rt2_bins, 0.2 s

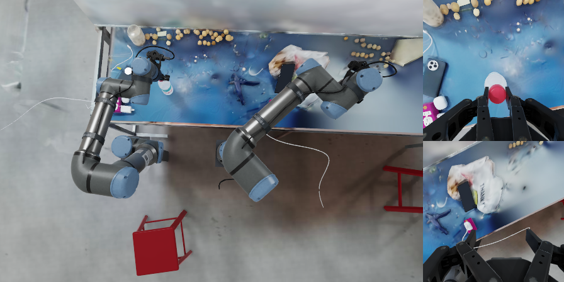R 267 -717 419, 18 -8 -98, -43 -90 0, 87. L 367 102 232, 19 -4 -98, -19 -98 0, 32. Camera -98 -217 1540, 11 3 -99, 5 -100 -2

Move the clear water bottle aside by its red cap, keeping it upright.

0 128 128 128 128 128 128 1 128 128 133 128 128 128 255
